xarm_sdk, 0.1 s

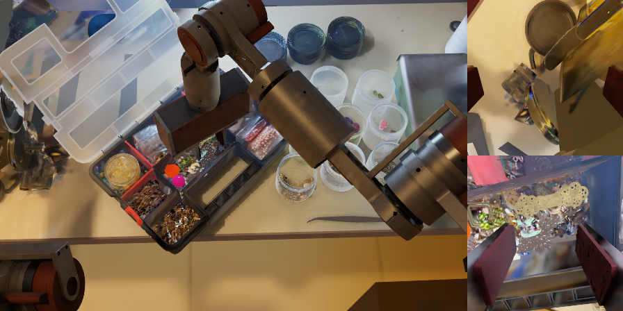R 511 37 69, 0 -1 -100, 52 -85 0, 43. L 473 414 116, -1 0 -100, 68 73 -1, 84. Camera 63 5 986, 42 -1 -91, -3 -100 0
right.set_servo_cartesian([511.0, 36.8, 68.7, 179.8, 0.5, 31.6])
right.set_gripper_position(436)
left.set_servo_cartesian([473.5, 414.5, 116.3, -179.5, -0.4, 137.1])
left.set_gripper_position(850)

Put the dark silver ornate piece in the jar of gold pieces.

right.set_servo_cartesian([511.0, 37.2, 68.8, 179.9, 0.4, 31.7])
right.set_gripper_position(448)
left.set_servo_cartesian([473.4, 414.5, 116.4, -179.4, -0.4, 137.1])
